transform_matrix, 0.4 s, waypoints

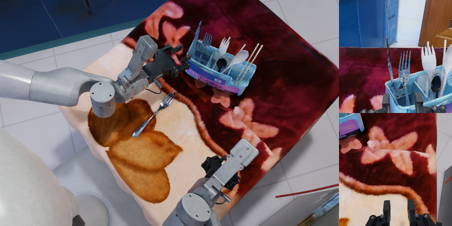R 408 -166 171, 66 14 -74, 21 -98 0, 22. L 512 140 144, 98 2 -21, 4 -99 10, 32. Camera 218 -186 1020, 18 23 -96, 79 -61 0
right matrix: 0.725 0.210 0.655 0.408 0.155 -0.978 0.142 -0.166 0.671 -0.002 -0.742 0.171; gripper: 0.022
left matrix: 0.209 0.041 0.977 0.512 0.111 -0.994 0.018 0.140 0.972 0.105 -0.212 0.144; gripper: 0.032

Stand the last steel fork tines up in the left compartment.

right matrix: 0.725 0.211 0.656 0.408 0.156 -0.978 0.142 -0.167 0.671 -0.001 -0.742 0.171
left matrix: 0.463 -0.032 0.886 0.478 0.157 -0.981 -0.118 0.129 0.872 0.194 -0.449 0.137; gripper: 0.033
